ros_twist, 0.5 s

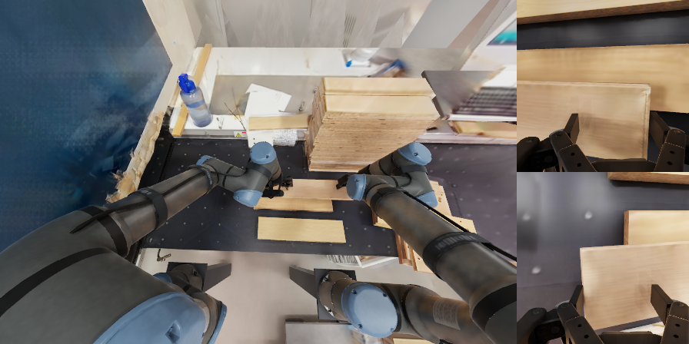R 407 -373 84, 0 26 -97, 1 97 26, 73. L 397 -72 82, 0 -25 -97, 1 97 -25, 76. Camera 116 -3 811, 44 3 -90, 4 -100 -1

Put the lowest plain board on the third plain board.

right_twist: {linear: {x: -0.067, y: 0.118, z: -0.055}, angular: {x: 0.00, y: 0.00, z: 0.00}}
right_gripper: {position: 0.073}
left_twist: {linear: {x: -0.068, y: 0.117, z: -0.055}, angular: {x: 0.00, y: 0.00, z: 0.00}}
left_gripper: {position: 0.075}
